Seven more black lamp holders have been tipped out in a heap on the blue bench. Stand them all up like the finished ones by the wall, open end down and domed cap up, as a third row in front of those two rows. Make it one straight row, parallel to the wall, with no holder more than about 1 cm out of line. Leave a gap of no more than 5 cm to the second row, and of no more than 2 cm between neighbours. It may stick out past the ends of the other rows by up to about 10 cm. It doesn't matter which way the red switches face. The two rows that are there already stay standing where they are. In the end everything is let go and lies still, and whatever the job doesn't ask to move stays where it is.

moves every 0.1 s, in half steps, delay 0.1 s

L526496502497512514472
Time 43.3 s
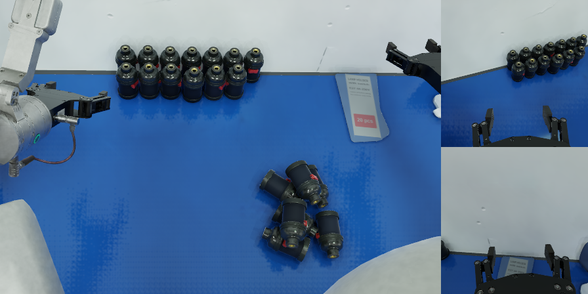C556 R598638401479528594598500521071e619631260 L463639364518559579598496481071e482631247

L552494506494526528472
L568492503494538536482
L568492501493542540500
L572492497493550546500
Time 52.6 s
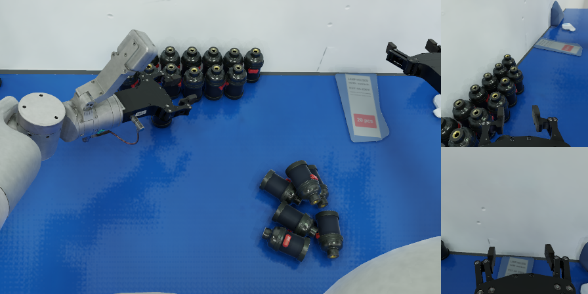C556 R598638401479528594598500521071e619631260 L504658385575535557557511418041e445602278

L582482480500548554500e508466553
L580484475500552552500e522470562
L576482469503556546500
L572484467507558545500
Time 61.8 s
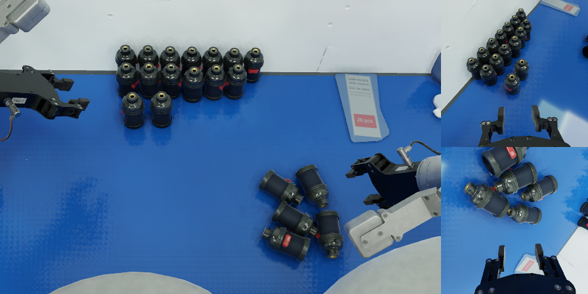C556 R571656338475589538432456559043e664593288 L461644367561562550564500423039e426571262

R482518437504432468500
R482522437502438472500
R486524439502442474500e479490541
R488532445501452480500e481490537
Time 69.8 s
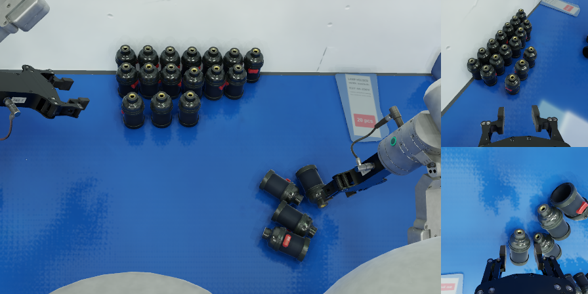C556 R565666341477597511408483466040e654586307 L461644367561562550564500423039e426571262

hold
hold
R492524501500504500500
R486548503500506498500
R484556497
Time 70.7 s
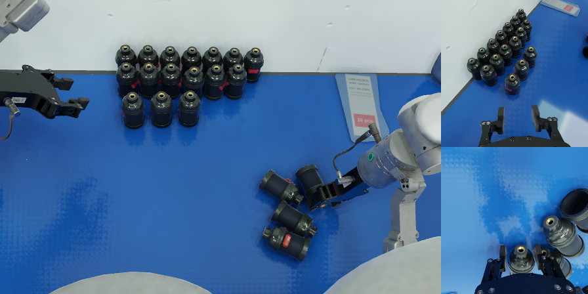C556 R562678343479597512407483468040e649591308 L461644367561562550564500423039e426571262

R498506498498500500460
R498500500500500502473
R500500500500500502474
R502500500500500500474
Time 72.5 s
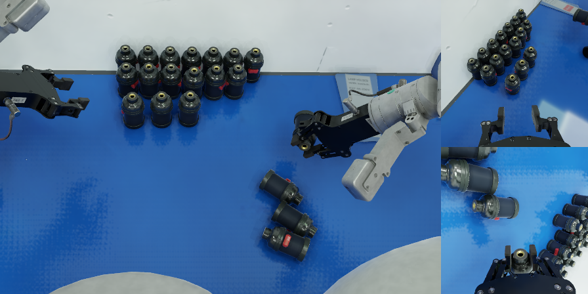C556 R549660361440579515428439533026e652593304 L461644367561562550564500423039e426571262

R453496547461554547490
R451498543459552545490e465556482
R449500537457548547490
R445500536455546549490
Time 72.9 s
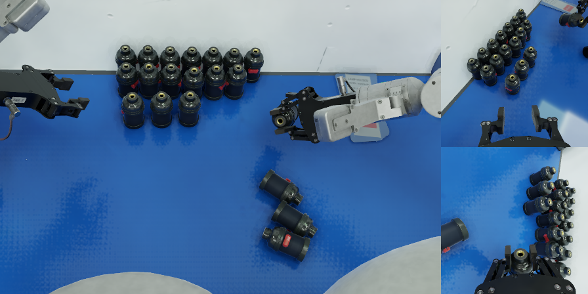C556 R539657372422559521472437572026e646602301 L461644367561562550564500423039e426571262

R447504536455546549490
R443502538454544551490
R440504534452540553490
R433508535454534553490
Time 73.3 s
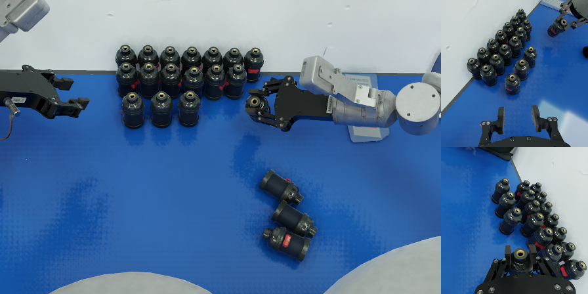C556 R528656380413537533519463591026e635613298 L461644367561562550564500423039e426571262

R427514537456530555490
R440526528469520540490
R455536515482510523490
R477534508491504509490
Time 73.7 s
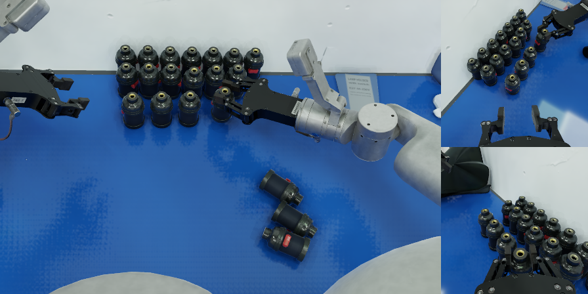C556 R516660387411518542542498591026e618620297 L461644367561562550564500423039e426571262

R490528505
R498514504
R498504500
hold
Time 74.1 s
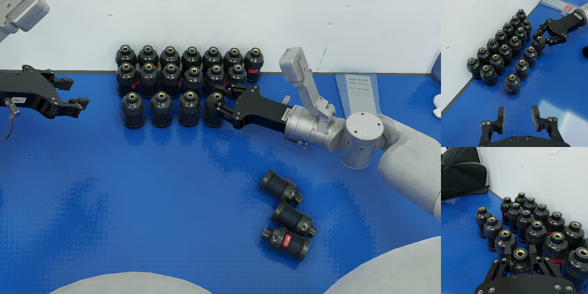C556 R514665388411516543543501590026e612620298 L461644367561562550564500423039e426571262

hold
R500502500500500500516
R500502500500500500516
R500502500500500500513
hold
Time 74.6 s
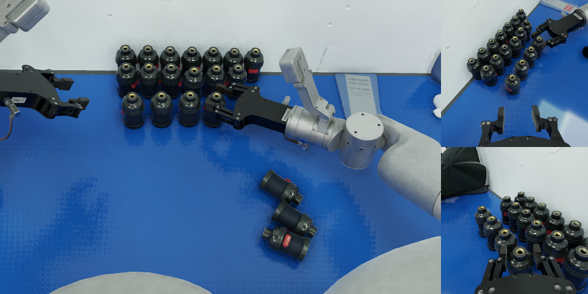C556 R514665388411516543543501590041e612620298 L461644367561562550564500423039e426571262

hold
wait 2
R519486487506498494500
R538472477511496489500
R548482471528490474507
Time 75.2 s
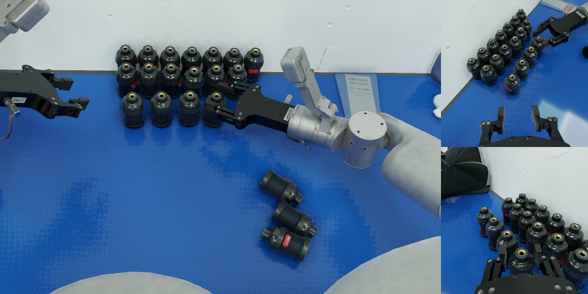C556 R516663386411517542542497591041e616620297 L461644367561562550564500423039e426571262

R544494469543482463507
R538500469551476457505
R538500473555474454500
R534500474555472454500
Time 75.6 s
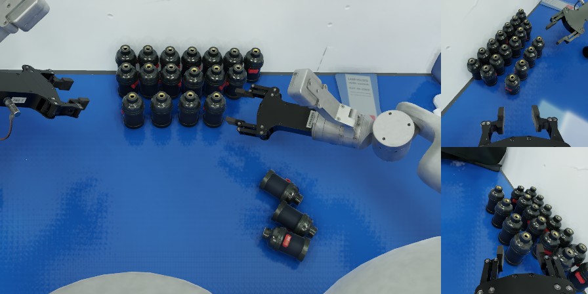C556 R524662380412529537523459588047e630617296 L461644367561562550564500423039e426571262

R534500476555470456500
R530500476555468458500
R530500476553466458500
R526500474551464457500
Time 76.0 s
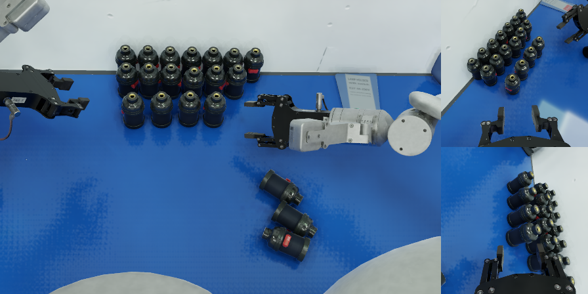C556 R530664374416544532485425564048e640610298 L461644367561562550564500423039e426571262

R526498476551462459500
R526498476549460461500
R526500476549458459500
R526500474547454459500
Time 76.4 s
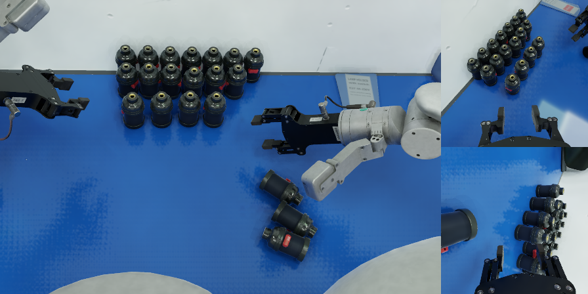C556 R536665368424558528447419524048e646603301 L461644367561562550564500423039e426571262

R526498472545452461500
R528498474545450461500e517470509
R526500470543448463500e515472509
R526500466541446465500
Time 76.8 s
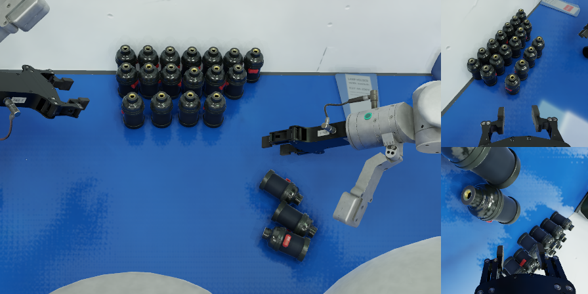C556 R541666362434571523425439474048e649596304 L461644367561562550564500423039e426571262

R529498462539444465500
R529494464532448468500
R527494462526450472500
R516500465520458477500
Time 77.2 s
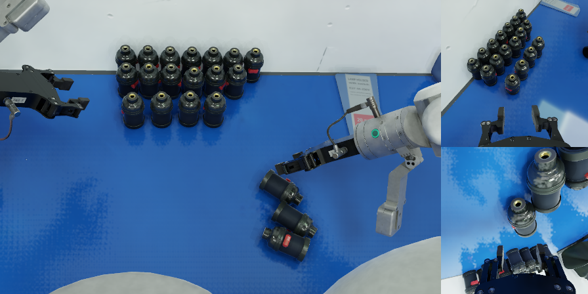C556 R547667354444581519433470433048e652590306 L461644367561562550564500423039e426571262

R506504466515466483500
R500502478509482493500
R499500490
hold
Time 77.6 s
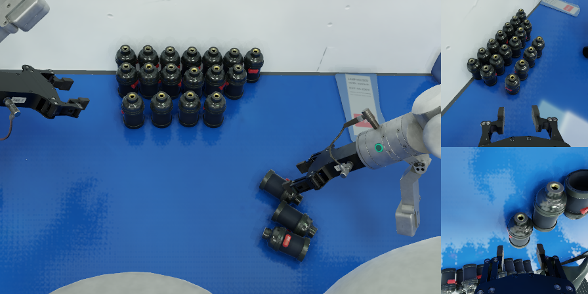C556 R549667349449585516445483418048e652586308 L461644367561562550564500423039e426571262

hold
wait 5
R486520503502504500500
R472540504502508500500
R470548500
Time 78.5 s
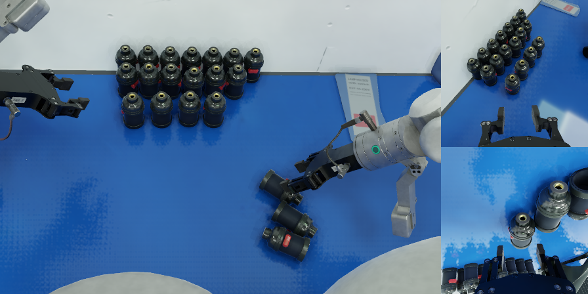C556 R547669350450584519443484419048e651588308 L461644367561562550564500423039e426571262

R474544500
R480532505
R484524501
R492514501500500500460
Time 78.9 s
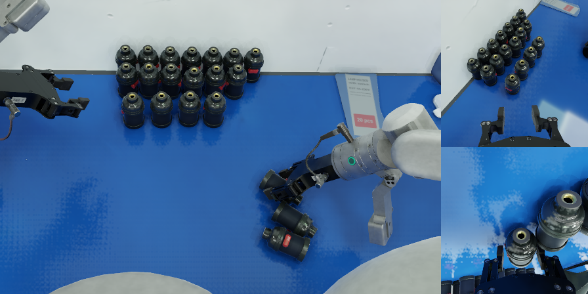C556 R543677350450584519442483420048e646592310 L461644367561562550564500423039e426571262

R496506500500500500460
R498502500500500500463
R500502500500500500463
R500502500500500498463
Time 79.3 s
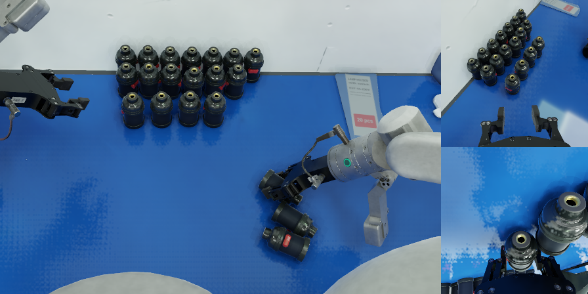C556 R542678350450584519442484420037e644593310 L461644367561562550564500423039e426571262

hold
hold
hold
hold
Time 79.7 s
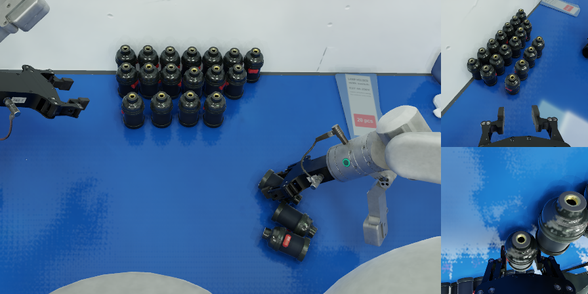C556 R542678350450584519442484420037e645593310 L461644367561562550564500423039e426571262

R505478512496510506490
R510454525491520509490
R505446540485536517490
R495452544476548524490
R489466545472554528490
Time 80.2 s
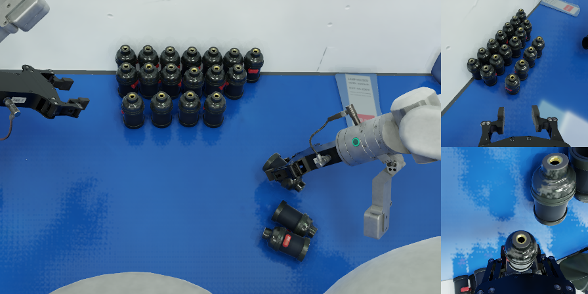C556 R542670356446582521430470435037e647593309 L461644367561562550564500423039e426571262

R485476545470556528490
R479484543466556532490
R475486540462556533490
R477492539458554533490
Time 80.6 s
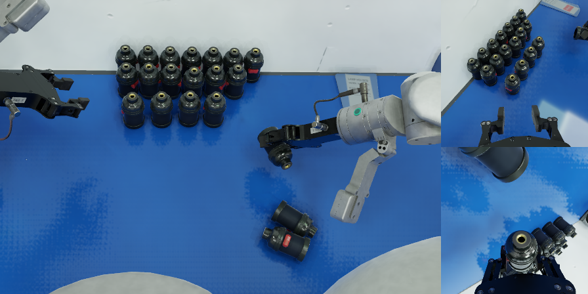C556 R539665365438574526421442479037e646598306 L461644367561562550564500423039e426571262

R475492538457552535490
R475494536453552535490
R476496534451550535490
R476496534450548533490
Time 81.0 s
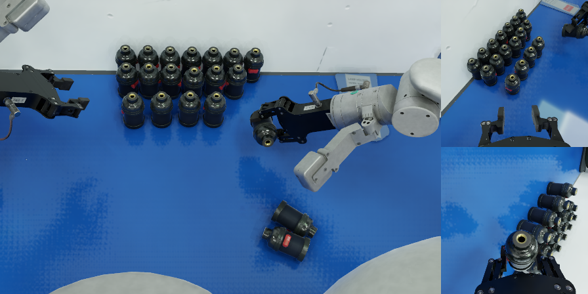C556 R534663373431566528441425531037e641605304 L461644367561562550564500423040e426571262

R476498534448546532490
R474498534446544534490
R474502532444542532490
R476508534444540532490
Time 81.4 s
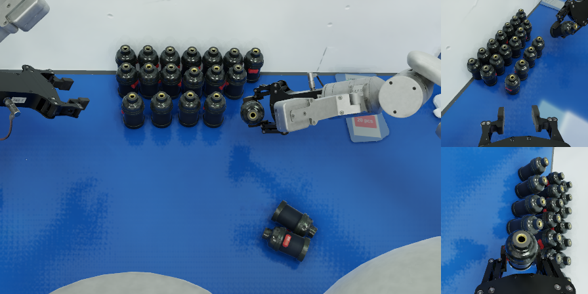C556 R530663380425560527476437574037e632611303 L461644367561562550564500423040e426571262

R476512534442540532490e436526498
R482528529440538530490
R483536521438538530490
R493544514448530524490
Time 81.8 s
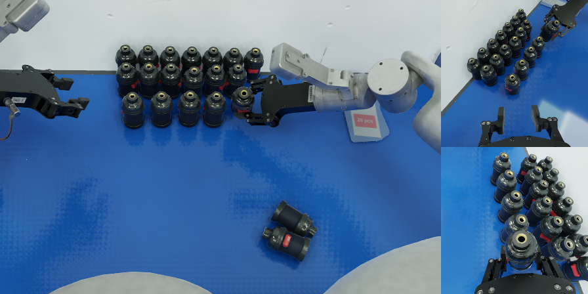C556 R526669387419554524516481597037e620615303 L461644367561562550564500423040e426571262

R495542508461522519490
R500536504477512510490
R498524504494504504490
R498508504
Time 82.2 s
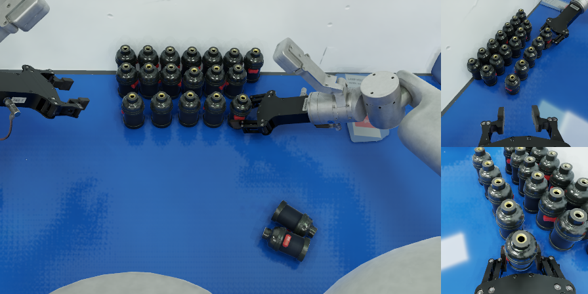C556 R526677388417551523527500596037e613616303 L461644367561562550564500423040e426571262

R502506500
R504506500
R504506500
R504506500
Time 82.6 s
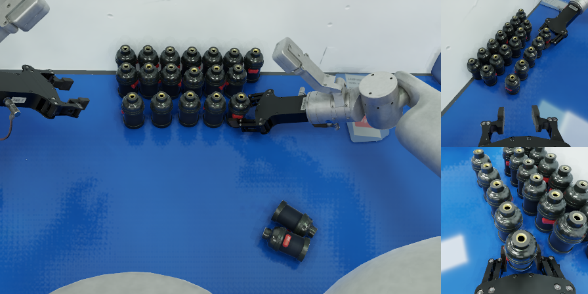C556 R526677388417550523527500596037e612616304 L461644367561562550564500423040e426571262

R504506498
R504506498
R504506498
R508506499 L535510490500492496493
R512506499 L567520483499482492493
R510506499498500498516 L582530468495480490495
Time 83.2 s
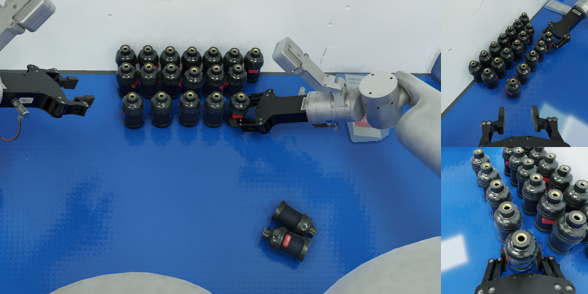C556 R526677388417550523527500596037e613616304 L465644367559560554568500426036e426570261

R508506499498500498516 L578526467495478488500
R528476494498500500513 L575524465495476486500
R543440489 L575526461493474483500
R579422485494498502500 L575524459491470479500
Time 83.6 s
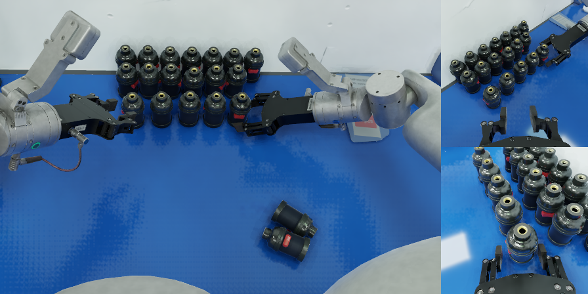C556 R530675387417551522527501596052e617616302 L480648362554556563580491440033e425570256

R604418477484498499500 L577524457490470477500
R623422484484504497500 L579524453484466473500
R627432483486506495500 L586524450480462467500
R634444481497514490500 L588524446473458462500
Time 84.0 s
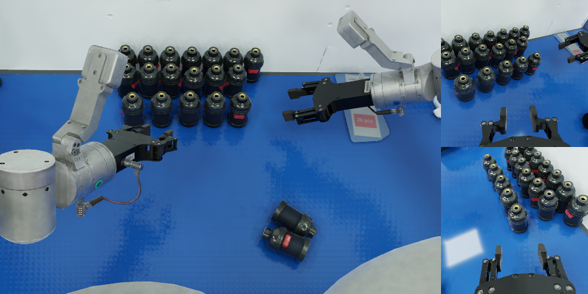C556 R551660382418555517528512595052e635614296 L495652355545552572589472465033e426573255

R635446483505522488500 L588526442463456459500
R636452477509524487500 L582522446460458463500e513552509
R638456479513524487500 L574518449458460465500e517554509
R620460480511518491500 L567514453456460467500
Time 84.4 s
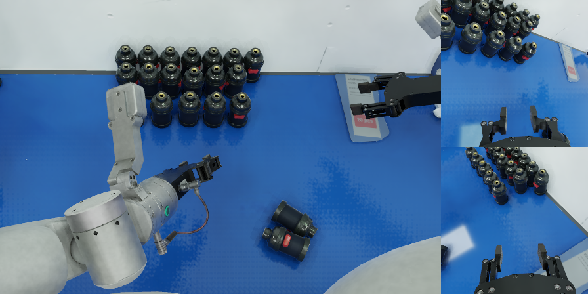C556 R579649380427560531544506590052e653609284 L510657345535560571583444506033e428581259

R602466479509514493500 L563512454456462471500
R553478488504508496500 L565510454454460473500
R515494493 L563512452450458474500
R494496498 L563512452451462479500
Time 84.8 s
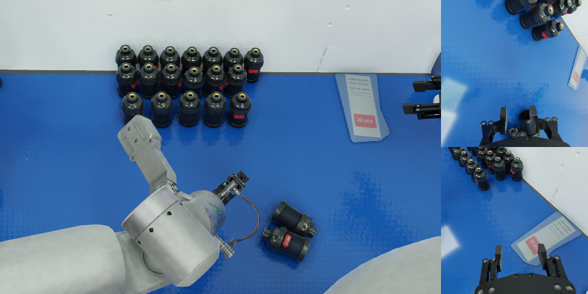C556 R596644377433562540552501586052e663604273 L523661334528579554557441557033e435594264

R494494500 L559514452455464483500
R496492502 L553520458465468488500e555570514
R496492502 L549528463470474492500e556566506
R496494502 L530522476482486495500
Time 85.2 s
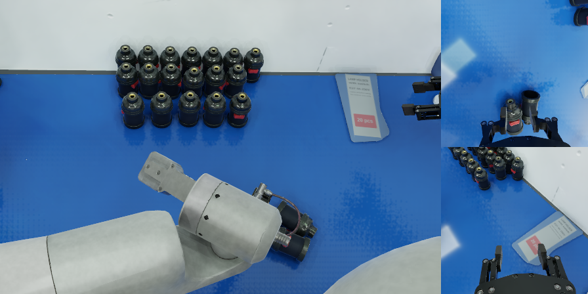C556 R595644377433562540552501586052e663604273 L532665326524589539538454580033e443604269

R496496500 L513506493496498498500
R498496500
hold
hold
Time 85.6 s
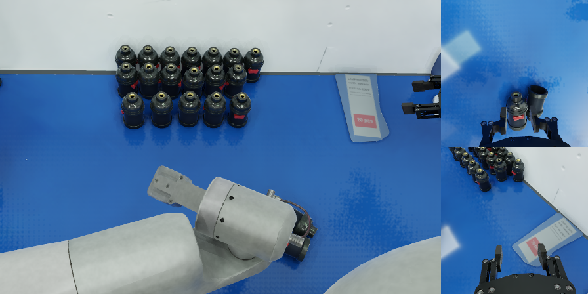C556 R595643377432562540551501586052e663604273 L534666324525590535535458584033e447609270

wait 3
L508518507
L513536513
L515542511
L513540509
L510532507
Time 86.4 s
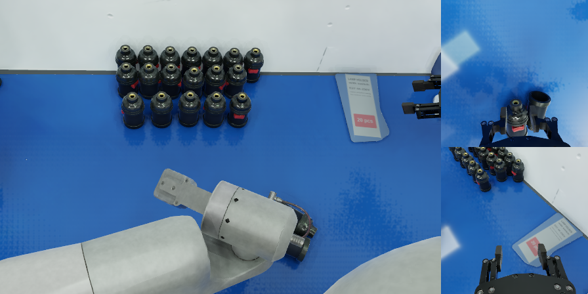C556 R595643377432561540551501586052e663604273 L536673327525590536534457584033e450611270

L508526505e515518489
L506520502e513516487
L506514500
L504510502
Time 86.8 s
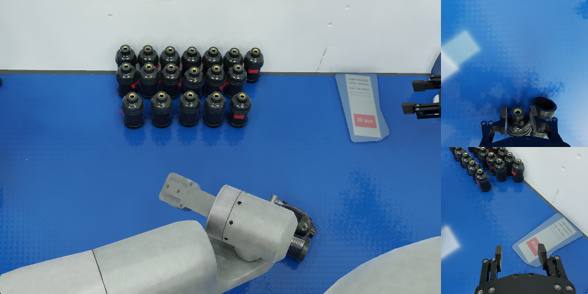C556 R595643377432561540551501586052e663604273 L538678328524590535535458584033e452614269

L504508504
L502504502500502500467
L502502500500502500467
L500500500500500500476
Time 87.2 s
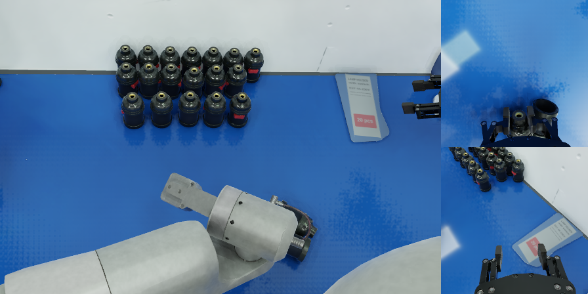C556 R595643377432561540551501586052e663604273 L538679328525590535535458583025e452614269

L500500500500500500476
L500500500500500500476
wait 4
L494470502502502500490
L488438503504504502490
L456422527523514510490
L426422549541522515490
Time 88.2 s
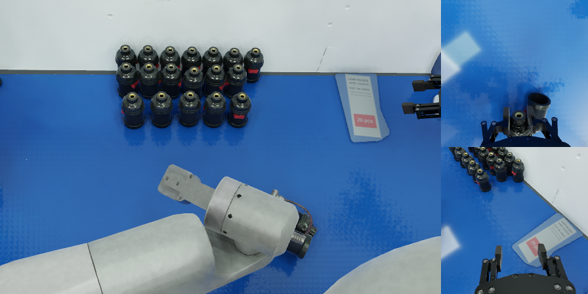C556 R595643377432561540551501586052e663604273 L536671329524589538539455580025e449610269

L402450555550528524490
L395470563554530530490
L398488557552528534490
L404494554550526536490e465454453
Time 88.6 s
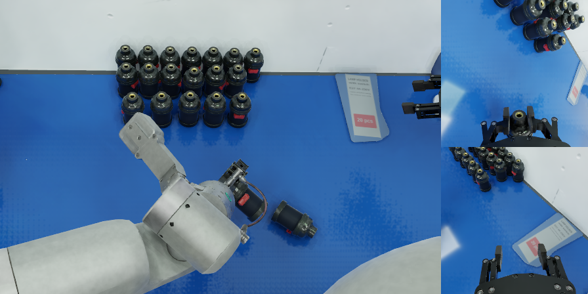C556 R595643377432561540551501586052e663604273 L515659345521569569565438543025e436596262

L412502548546524537490e479470462
L416504550544520537490
L418504550543516539490
L418504552543514539490
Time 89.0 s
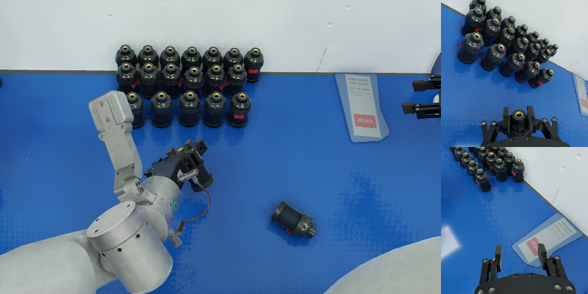C556 R595643377432561540551501586052e663604273 L500657355518549585584447513026e432591257

L418506558541512541490
L413506564543510543490
L421504567539506539490
L425508567534500536490
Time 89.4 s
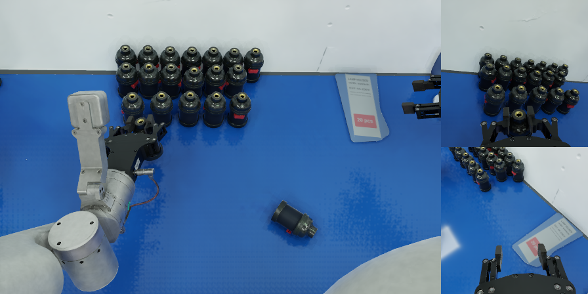C556 R595643377432561540551501586052e663604273 L483657368515524596596474492026e433593258

L437510564528498530490e531546520
L444514560522498526490e533546520
L457520545513498515490
L472524534506498506490
